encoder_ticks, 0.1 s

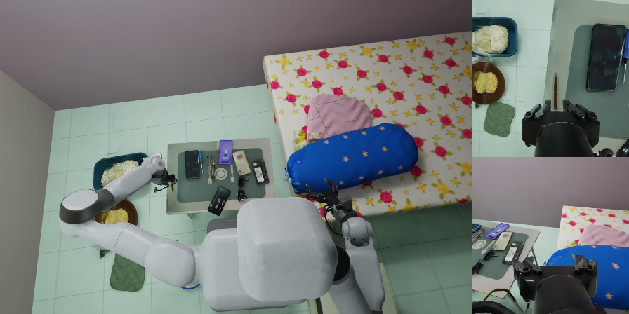R joints -124 66 69 136 29 -27 -25, 298 -326 216, 77 22 -60, 28 -96 1, 88. L joints -32 -26 105 -95 -137 34 -34, 377 383 40, 0 -1 -100, 13 -99 1, 25. Camera 37 39 1352, 34 -1 -94, -6 -100 -2
634,2798,2833,3591,2382,1744,1764,88,1685,1748,3241,968,486,2440,1666,25

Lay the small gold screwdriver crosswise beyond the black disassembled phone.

634,2798,2833,3591,2382,1744,1764,88,1692,1741,3242,976,493,2439,1677,24
